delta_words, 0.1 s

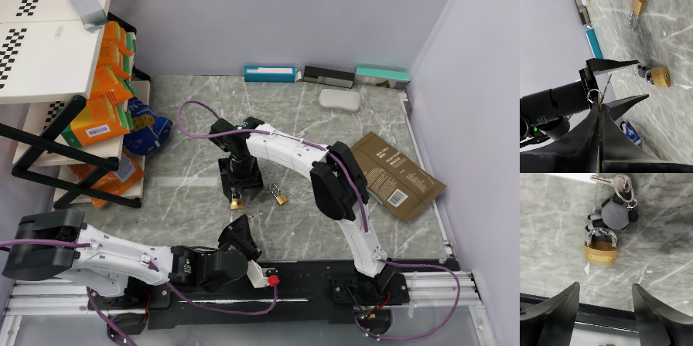R -16 881 456, -8 100 1, 98 7 20, 57. L 0 804 344, 56 37 74, -33 92 -22, 2. Camera 943, 4 86 52, 100 -4 0

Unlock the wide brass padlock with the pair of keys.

R left 9 down 12 away 4 tipaway 9 cw 9 tipright 2 open 1 L right 4 up 3 near 6 cw 1 tipright 1 close 2
